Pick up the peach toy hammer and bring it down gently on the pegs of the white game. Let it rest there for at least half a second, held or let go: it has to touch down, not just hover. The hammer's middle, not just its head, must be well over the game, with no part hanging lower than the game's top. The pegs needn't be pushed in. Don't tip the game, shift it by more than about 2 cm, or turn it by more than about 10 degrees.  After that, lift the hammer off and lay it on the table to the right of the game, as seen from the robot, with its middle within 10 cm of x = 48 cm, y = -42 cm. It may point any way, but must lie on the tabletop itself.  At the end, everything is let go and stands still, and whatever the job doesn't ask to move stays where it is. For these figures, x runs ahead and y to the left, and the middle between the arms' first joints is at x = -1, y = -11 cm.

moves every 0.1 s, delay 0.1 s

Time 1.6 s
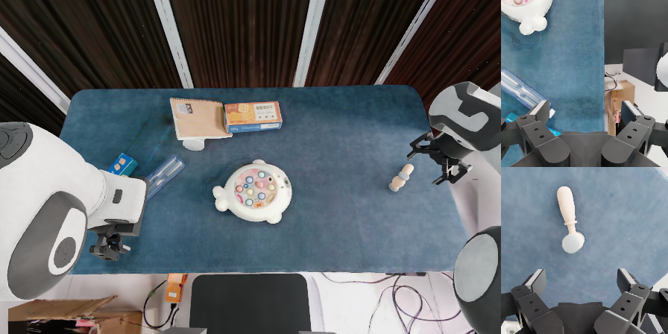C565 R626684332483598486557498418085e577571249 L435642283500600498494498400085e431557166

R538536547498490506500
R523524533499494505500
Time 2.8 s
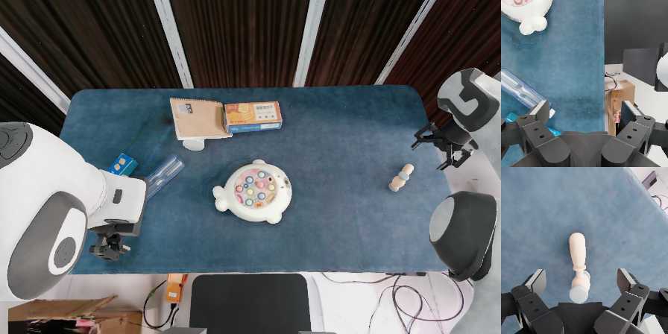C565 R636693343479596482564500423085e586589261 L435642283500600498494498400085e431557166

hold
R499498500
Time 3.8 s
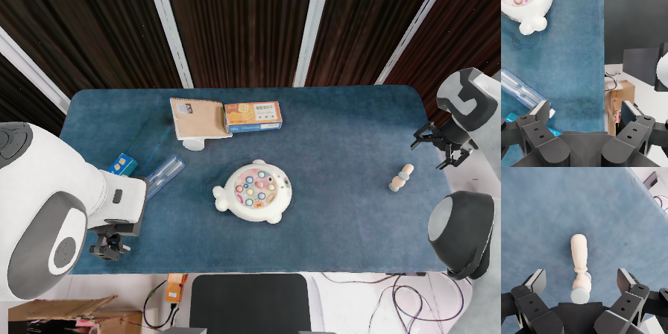C565 R636694344479596482564500423083e586590261 L435642283500600498494498400085e431557166

R493538499500495500476
R492548498500494499491
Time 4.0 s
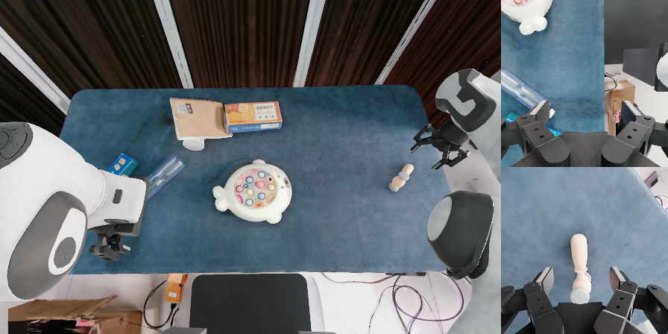C565 R635697344478596482566500424058e586591262 L435642283500600498494498400085e431557166

R493547497501495499500
R494541496501496499500
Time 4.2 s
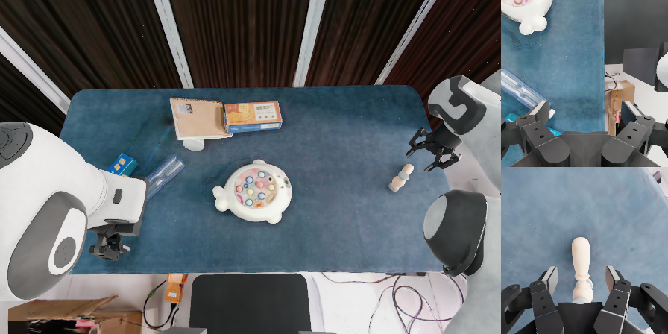C565 R634702344478596481567500425058e586593263 L435642283500600498494498400085e431557166

R496530496
R497521496
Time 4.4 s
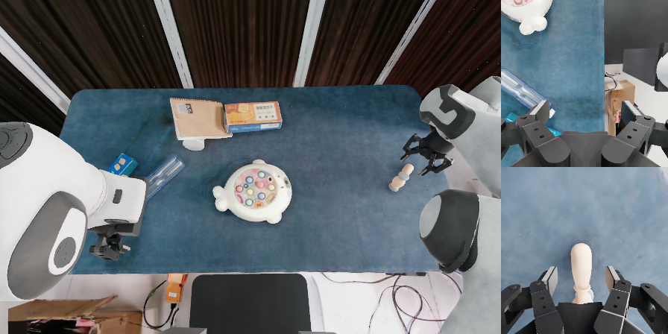C565 R633708343479596481568500426058e587595264 L435642283500600498494498400085e431557166

R498512498
R498507499
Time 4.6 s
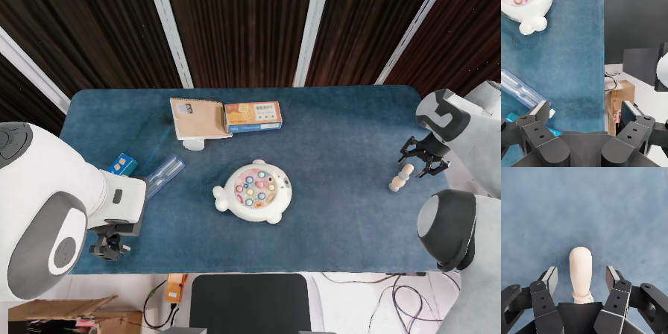C565 R633711342479596480568500427058e587596264 L435642283500600498494498400085e431557166

R498504499
R499504500
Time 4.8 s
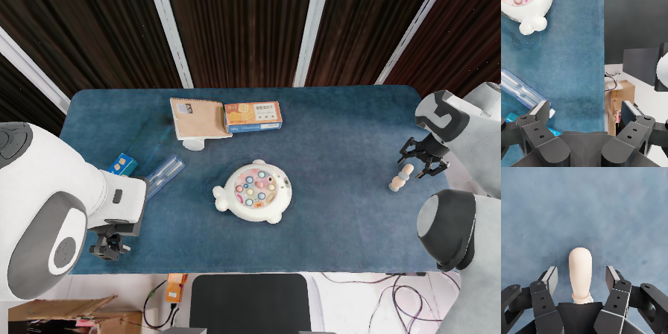C565 R633711342479596480568500427058e587596265 L435642283500600498494498400085e431557166

R499504499
R498503499
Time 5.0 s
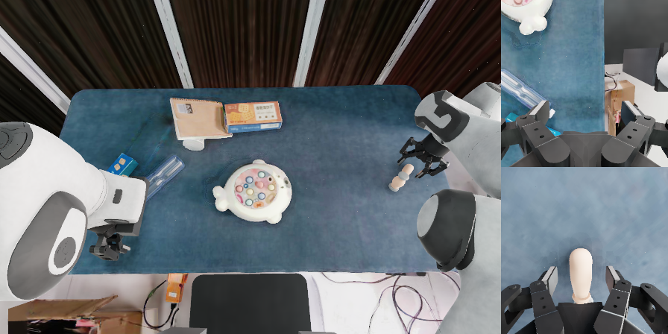C565 R633712343479596481568500427058e587596265 L435642283500600498494498400085e431557166

R498502498
R499500498
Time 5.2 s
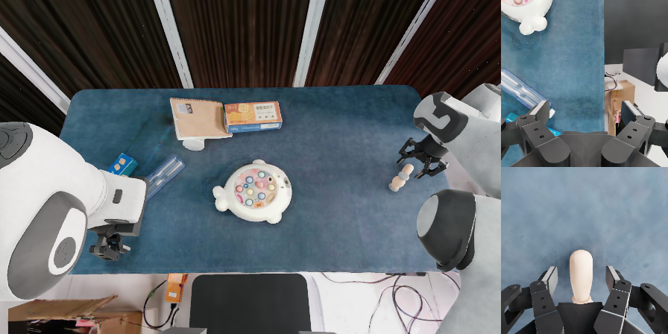C565 R633713343480596481569501427058e587596265 L435642283500600498494498400085e431557166

R499498499
R500496499
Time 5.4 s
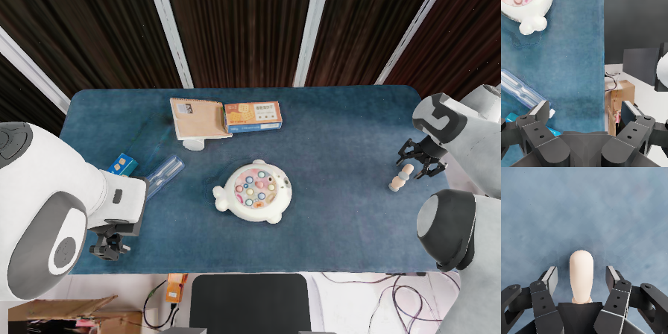C565 R633713342480596482569501427058e587596265 L435642283500600498494498400085e431557166

R500496499
R500497499
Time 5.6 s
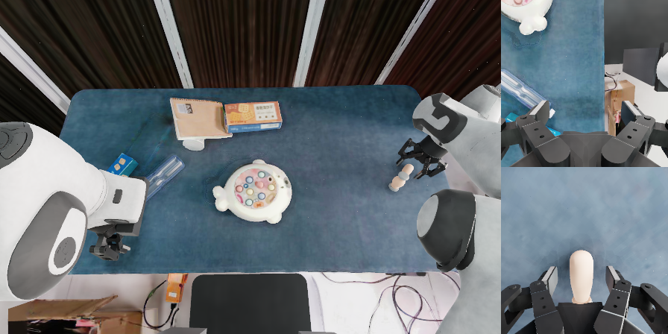C565 R633713343480596482569501427058e586596264 L435642283500600498494498400085e431557166

R500498499
hold
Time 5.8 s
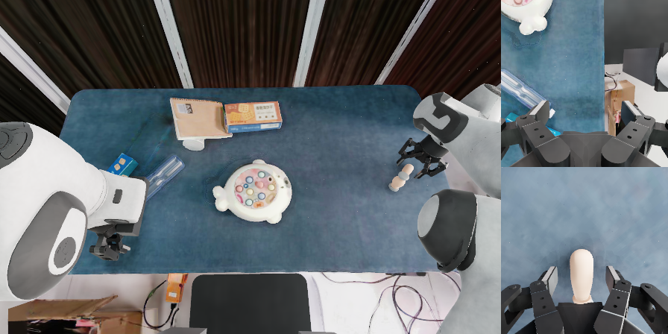C565 R633712343480596482569501427058e586596264 L435642283500600498494498400085e431557166

hold
hold
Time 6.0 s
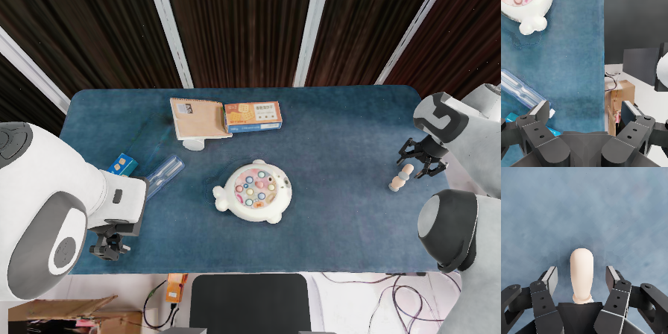C565 R632712342480596482569501427058e586595264 L435642283500600498494498400085e431557166

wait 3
R501500499499500499460
R501501499499500499460
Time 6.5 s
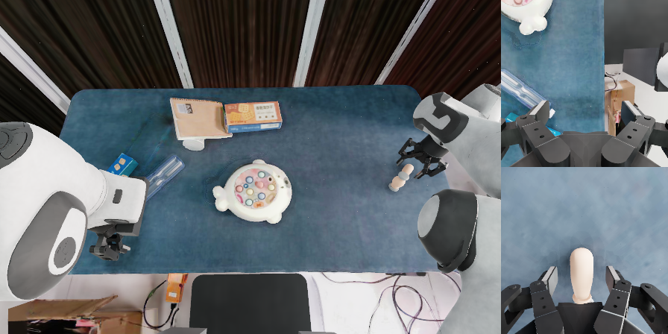C565 R632712342480596482569501427057e586595264 L435642283500600498494498400085e431557166

R501501499499500499460
R501501500499500500460
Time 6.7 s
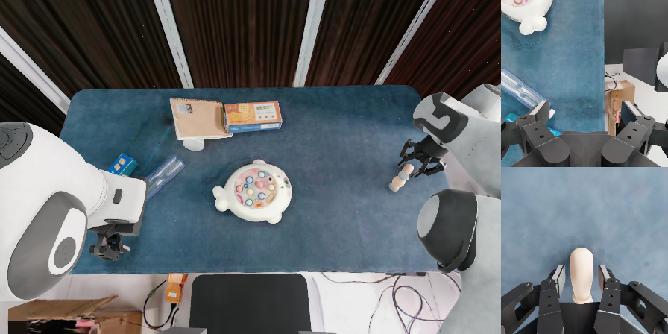C565 R632712342480596482569501428026e586595264 L435642283500600498494498400085e431557166

R501501500499501500474
R501501500499501500474
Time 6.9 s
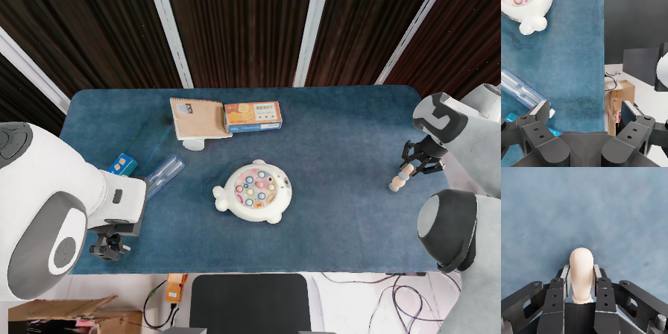C565 R632712342480596481569501428026e586595264 L435642283500600498494498400085e431557166

R498484499500501500474
R496467499
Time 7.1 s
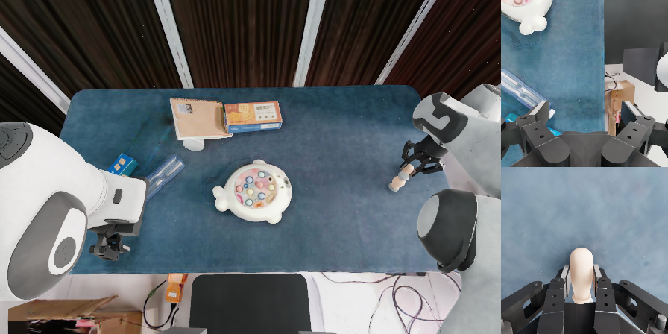C565 R632712342480596481569500428026e586595264 L435642283500600498494498400085e431557166

R485443498
R475423496
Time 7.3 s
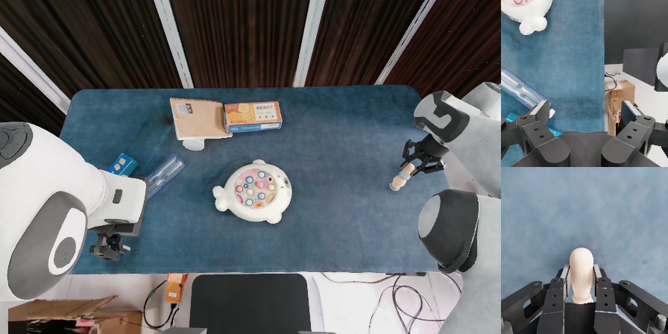C565 R632708343480596481569501428026e585593263 L435642283500600498494498400085e431557166

R456419492
R440424487
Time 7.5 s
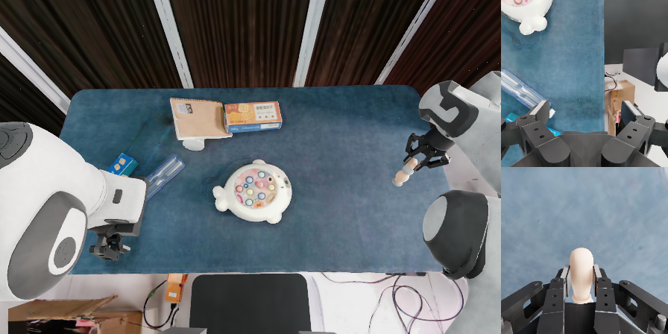C565 R628696344480596482569501428026e583586260 L435642283500600498494498400085e431557166

R425443482
R415461479
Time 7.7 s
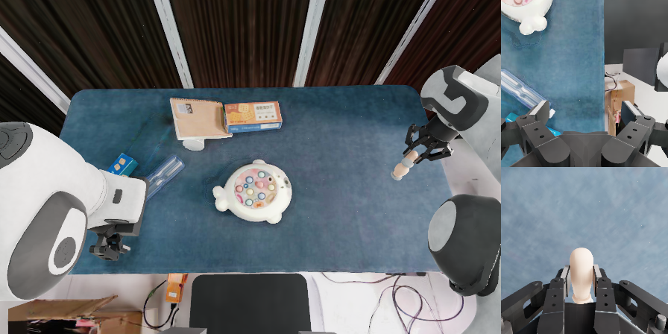C565 R619685343480596482569501428026e578579256 L435642283500600498494498400085e431557166

R409479477
R409491478
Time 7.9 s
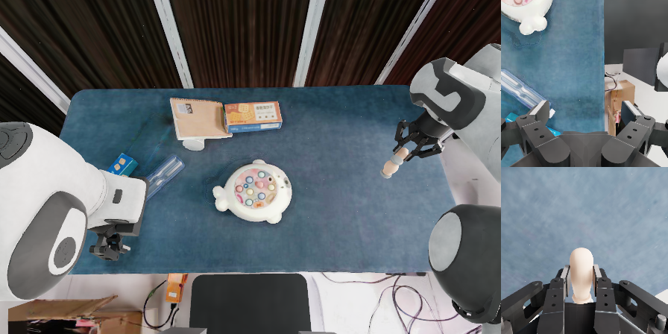C565 R609681342480596481569500428026e574574253 L435642283500600498494498400085e431557166

R410498479
R412500480
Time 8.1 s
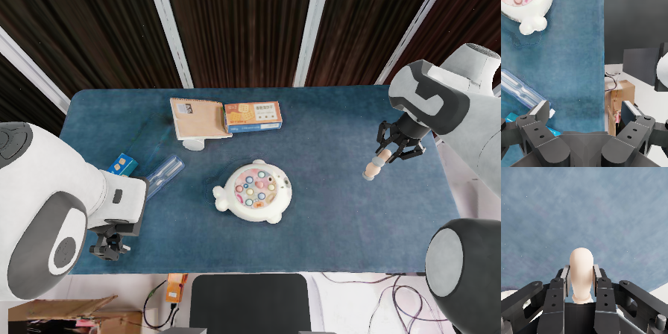C565 R591680339479596480569500428026e568568248 L435642283500600498494498400085e431557166

R413499481
R413497483
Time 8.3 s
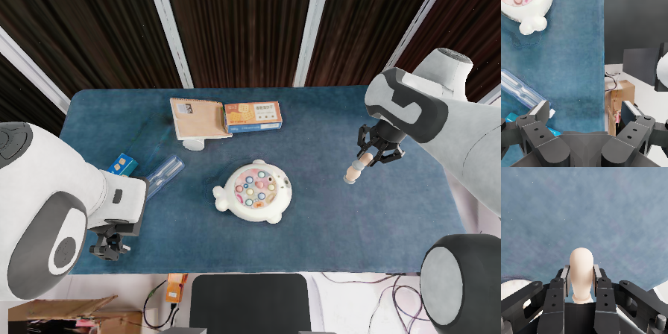C565 R580680337480596480570500428026e565566246 L435642283500600498494498400085e431557166

R414496484502501499490
R413495485
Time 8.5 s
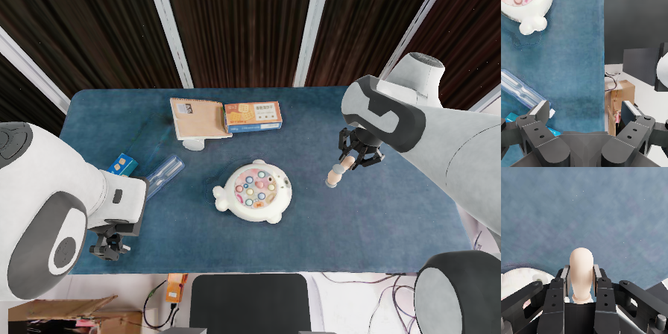C565 R567680335480596479570499429026e561564243 L435642283500600498494498400085e431557166

R413495486503501500490
R413496486503502501490
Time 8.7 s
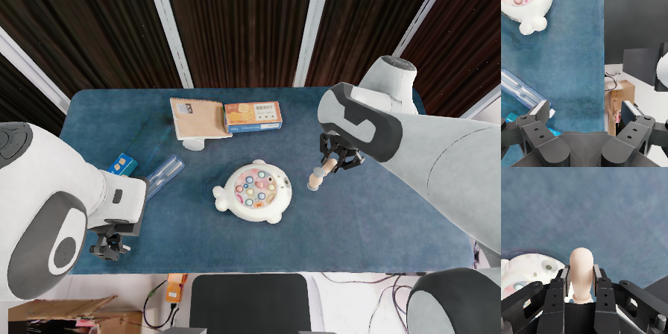C565 R550680333481596479571498429026e557562241 L435642283500600498494498400085e431557166

R413498487503502501490
R413500487502503502490
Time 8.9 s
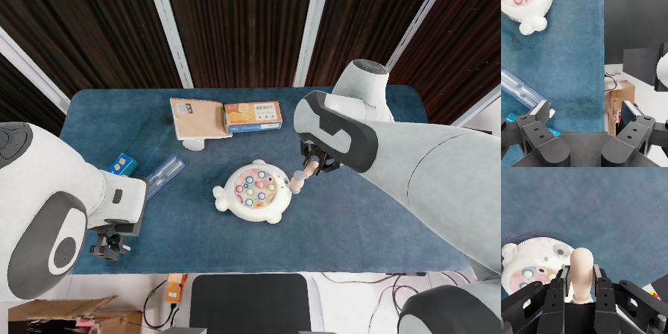C565 R537680331482596480571498430026e554561239 L435642283500600498494498400085e431557166

R415507488502503502490
R416514490502504502490
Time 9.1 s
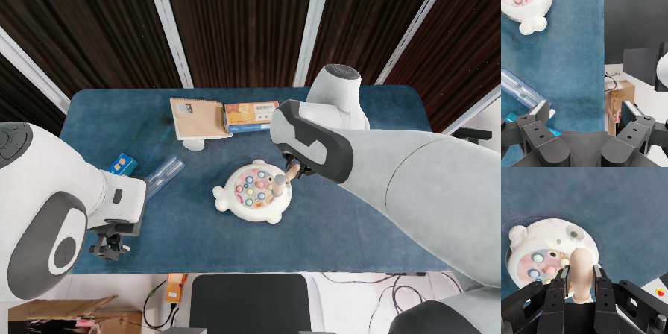C565 R524681329483597480572498430026e551561238 L435642283500600498494498400085e431557166

R432525493501504503490
R446534497501504503490
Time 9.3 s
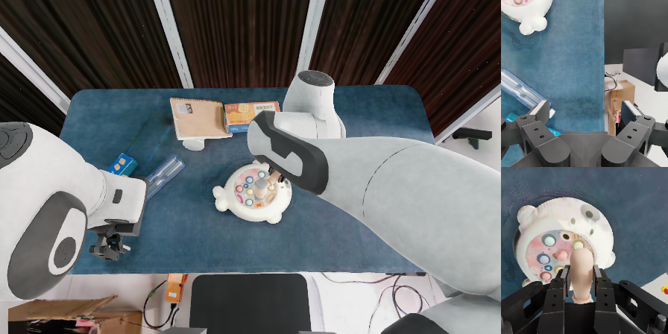C565 R512682326484597481572499430026e548561239 L435642283500600498494498400085e431557166

R468538502500504503490
R483538506500504503490
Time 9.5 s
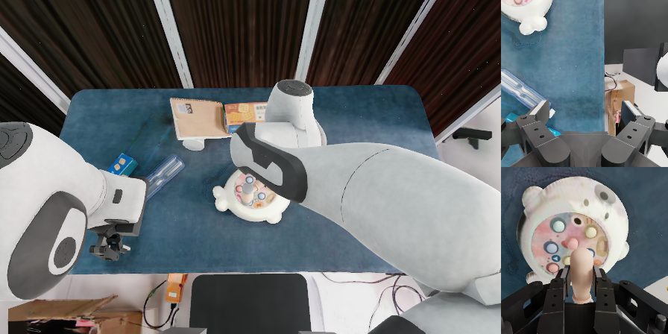C565 R507686325484597481572499431026e546562240 L435642283500600498494498400085e431557166

R491531508500504504490
R493523508500504504490
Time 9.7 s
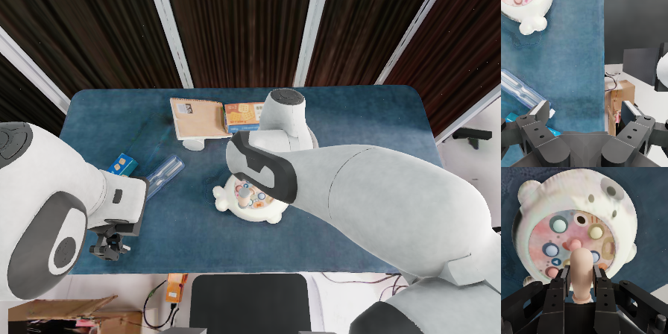C565 R506693325484597481572498430026e545565243 L435642283500600498494498400085e431557166

R493515508500504504490
R493510508501503504490
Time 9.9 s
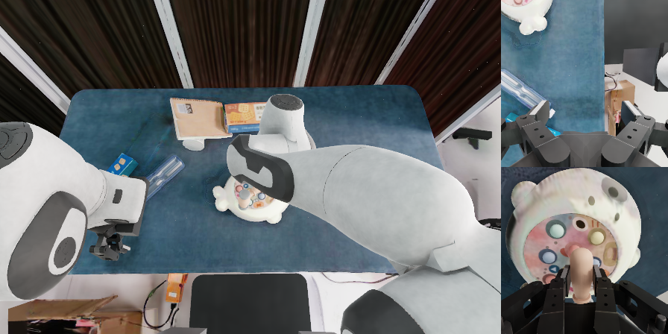C565 R506696325484597481571498430026e544566245 L435642283500600498494498400085e431557166

R492505509501503504490
R492503509501503504490
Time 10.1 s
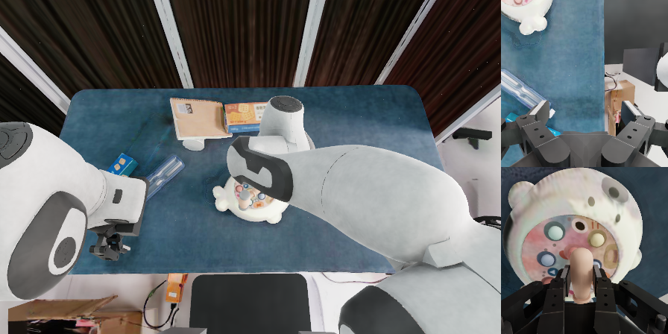C565 R506697325484597481571498430026e544566245 L435642283500600498494498400085e431557166

R492503508501503504490
R492503508501503504490
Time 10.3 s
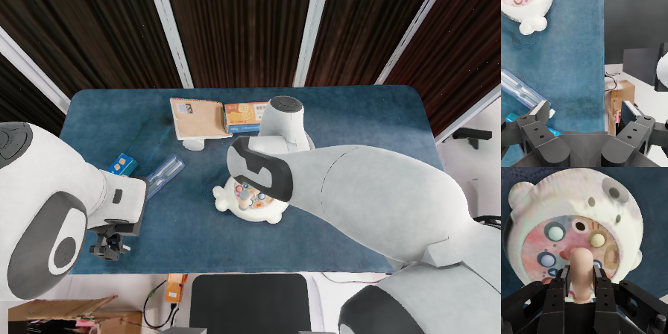C565 R506697325484597481571498430026e544566245 L435642283500600498494498400085e431557166

R492503508501503504490
R494503507500502503490
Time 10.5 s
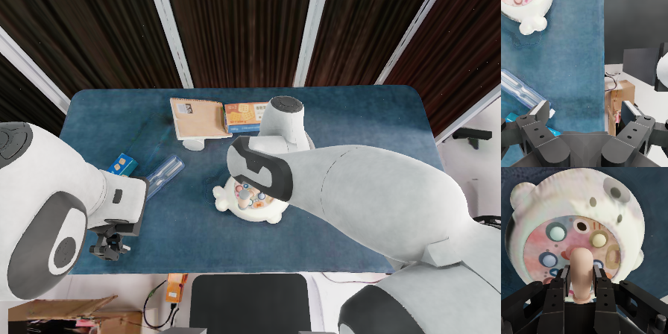C565 R505697326482597482570499428026e544566245 L435642283500600498494498400085e431557166

R496502505
R497501504
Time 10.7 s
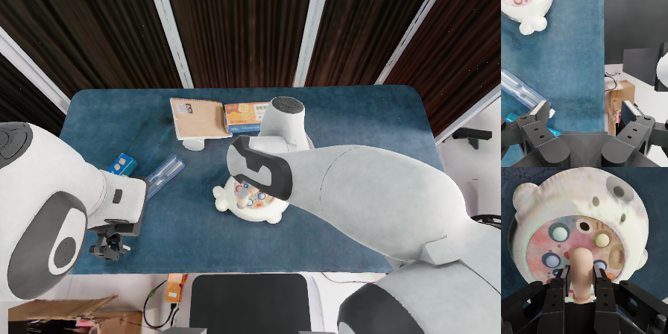C565 R504698326481597482569500428026e544567246 L435642283500600498494498400085e431557166

R498500503
R499500502
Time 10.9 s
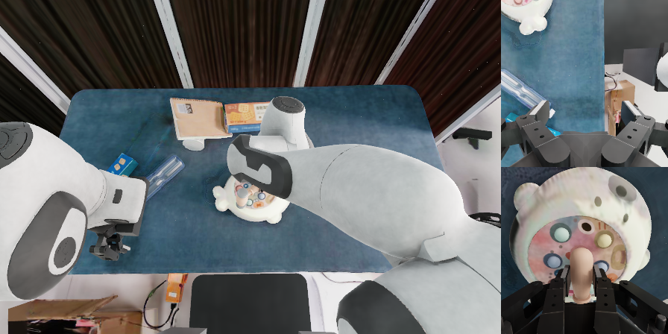C565 R504698327481596482569501428026e544567246 L435642283500600498494498400085e431557166

hold
hold
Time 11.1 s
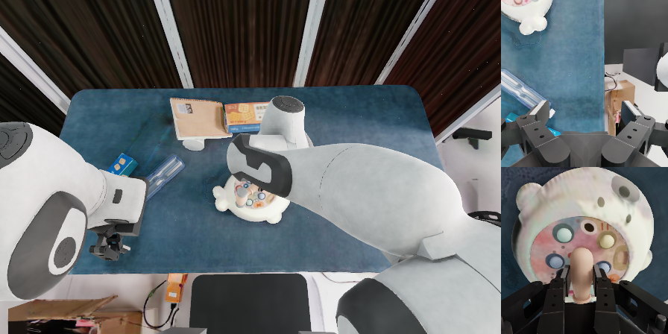C565 R504698327480596482569501428026e544567247 L435642283500600498494498400085e431557166

hold
hold
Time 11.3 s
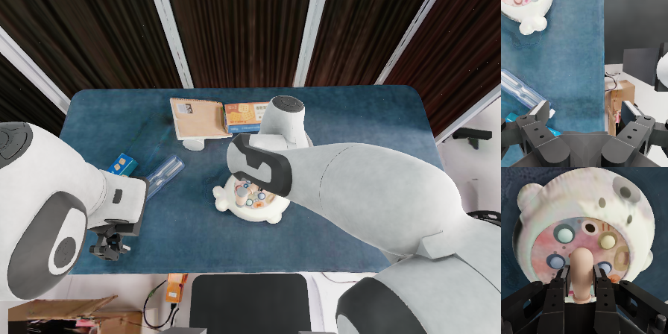C565 R504698327480596482569501428026e544567247 L435642283500600498494498400085e431557166

hold
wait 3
R506483499
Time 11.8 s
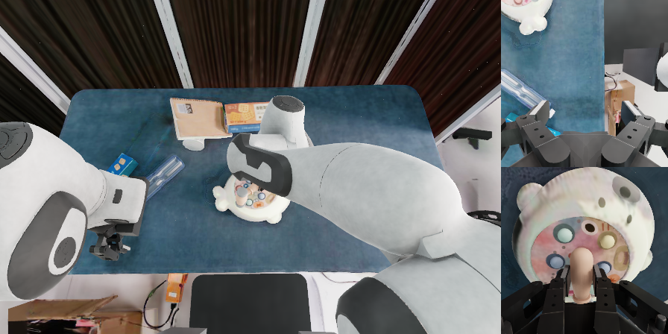C565 R504698327480596482569501428026e544567247 L435642283500600498494498400085e431557166

R512468499
R533453499
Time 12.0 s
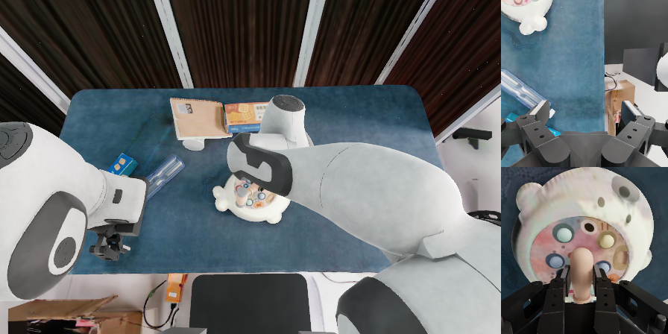C565 R504697327480596481569500428026e545567246 L435642283500600498494498400085e431557166

R554443498
R576449497
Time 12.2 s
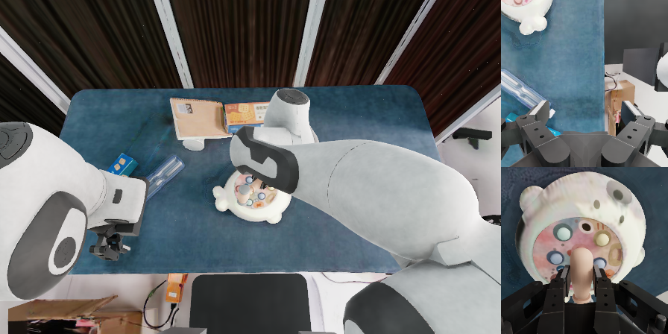C565 R509690328479596480569500428026e547565243 L435642283500600498494498400085e431557166

R590459493
R596476489
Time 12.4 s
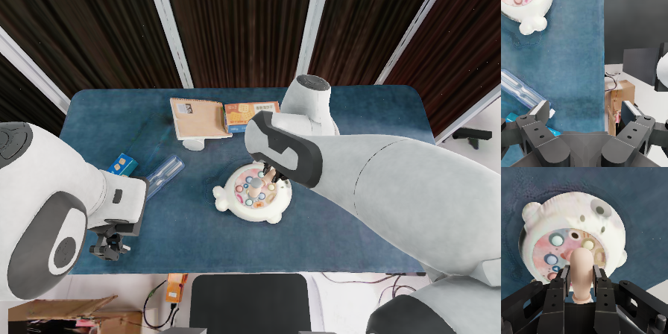C565 R521682330478596481569502428026e551561240 L435642283500600498494498400085e431557166

R596489486
R594498485501499497490
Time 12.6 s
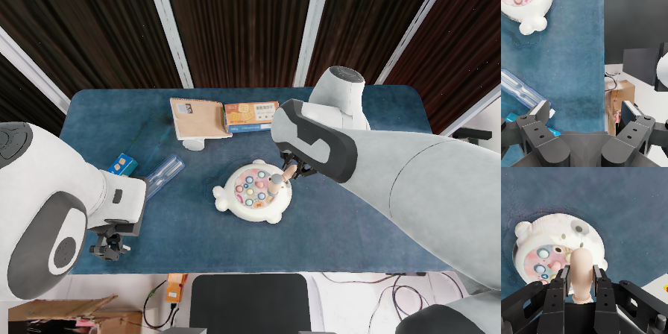C565 R531680329477596481569502427026e554560237 L435642283500600498494498400085e431557166

R593503486501499497490
R590513486501499497490
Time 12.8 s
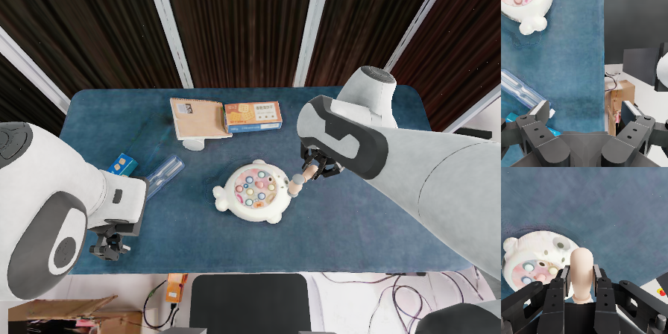C565 R549680328477596482569503427026e558559236 L435642283500600498494498400085e431557166

R587521487500499496490
R574540488500499496490
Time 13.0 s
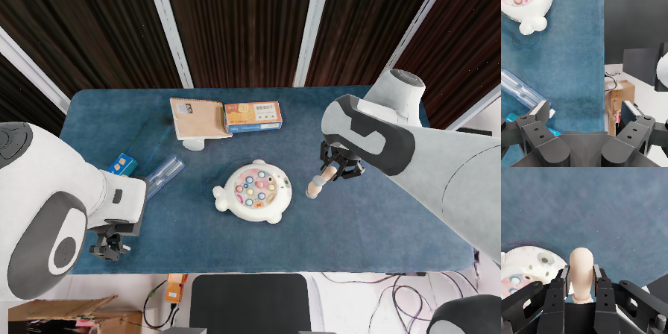C565 R562682327477596482569503427026e561559236 L435642283500600498494498400085e431557166

R562558492500499496490
R541566495500498496490
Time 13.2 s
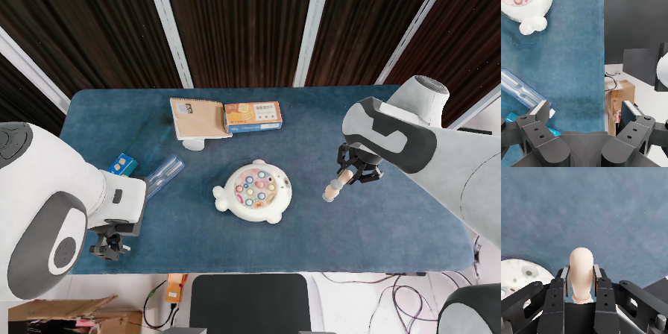C565 R570685325477596482568503427026e563560238 L435642283500600498494498400085e431557166

R524568497500498496490
R510557499500499497490
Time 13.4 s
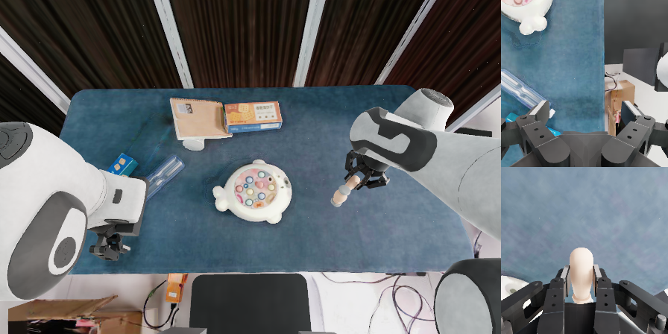C565 R578698324478596482569502428026e566564244 L435642283500600498494498400085e431557166

R503543501501499497490
R500528503
